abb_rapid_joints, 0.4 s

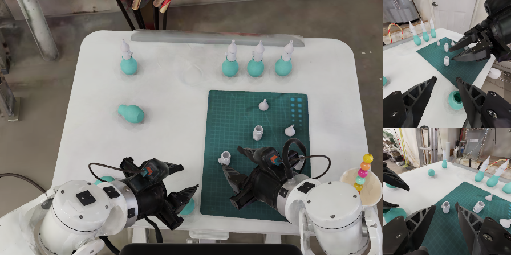R joints -113 -88 89 -126 -26 36 49, 381 -50 59, 64 56 -53, 65 -76 -1, 41. L joints 95 -36 -55 -132 -38 38 4, 325 44 71, 52 -58 -63, -76 -65 -2, 47. Camera 0 0 855, 49 4 -87, 3 -100 -2
T_ROB_R: MoveAbsJ [-112.6,-88.4,88.8,-125.9,-25.7,35.5,49.4], vmax, fine, tool0;
T_ROB_R: g_MoveTo 40.9;
T_ROB_L: MoveAbsJ [95.2,-36.4,-55.0,-132.4,-38.4,37.5,3.6], vmax, fine, tool0;
T_ROB_L: g_MoveTo 46.7;

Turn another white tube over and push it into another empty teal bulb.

T_ROB_R: g_MoveTo 41.7;
T_ROB_L: MoveAbsJ [101.2,-26.3,-57.4,-136.2,-39.3,30.7,0.4], vmax, fine, tool0;
T_ROB_L: g_MoveTo 46.8;
